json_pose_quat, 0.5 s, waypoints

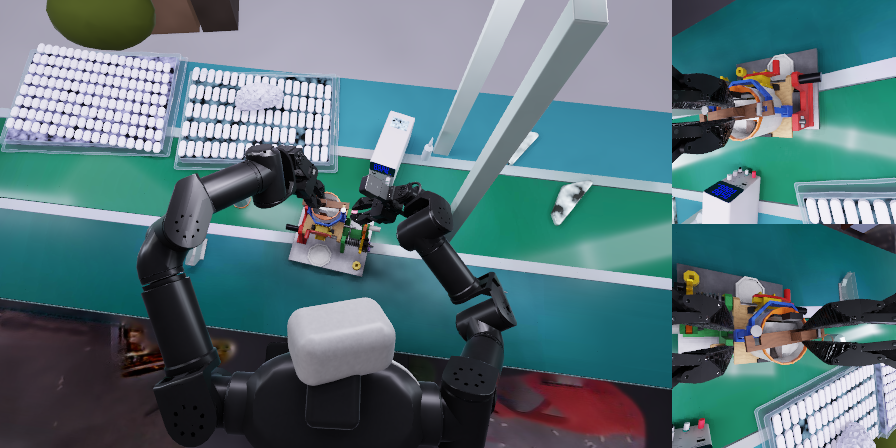R 516 -32 185, 15 59 -79, 98 -21 3, 18. L 530 68 232, -2 -30 -95, 98 -21 5, 13. Camera 49 -5 1389, 34 2 -94, 5 -100 0
{"right": {"position": [0.516, -0.032, 0.185], "rotation": [0.193, -0.733, -0.599, -0.258], "gripper": 0.018}, "left": {"position": [0.530, 0.068, 0.232], "rotation": [0.114, 0.771, 0.618, -0.104], "gripper": 0.013}}

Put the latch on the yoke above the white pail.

{"right": {"rotation": [0.192, -0.733, -0.599, -0.257], "gripper": 0.019}, "left": {"position": [0.530, 0.068, 0.227], "rotation": [0.111, 0.734, 0.664, -0.090], "gripper": 0.000}}
